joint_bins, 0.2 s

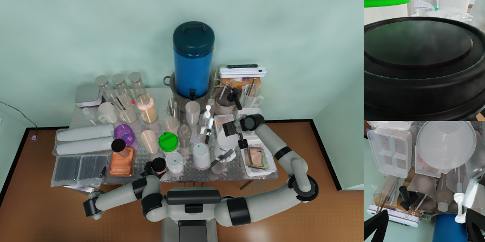R joints -104 74 -82 -111 -53 -60 -42, 381 -255 406, 42 -15 -90, -14 96 -22, 89. L joints 19 90 -37 -117 31 -50 -14, 266 175 108, 54 -82 -17, -84 -55 1, 81. Camera -102 27 1353, 49 0 -87, -3 -100 -2

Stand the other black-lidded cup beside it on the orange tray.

128 128 128 128 128 128 128 255 128 128 128 128 129 129 127 186
